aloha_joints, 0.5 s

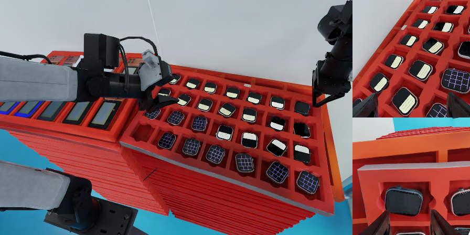R joints 14 135 111 -66 0 111, 440 -201 27, -1 0 -100, -99 12 1, 39. L joints -2 77 33 2 41 56, 324 190 123, 54 -67 -50, -84 -40 -36, 65. Camera -19 30 465, 57 27 -77, 27 -95 -14
[-0.027, 1.342, 0.569, 0.041, 0.718, 0.969, 0.66, 0.238, 2.360, 1.938, -1.157, -0.002, 1.933, 0.40]

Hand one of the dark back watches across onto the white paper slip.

[-0.033, 1.380, 0.565, 0.081, 0.717, 0.960, 0.67, 0.238, 2.367, 1.942, -1.156, -0.001, 1.937, 0.40]
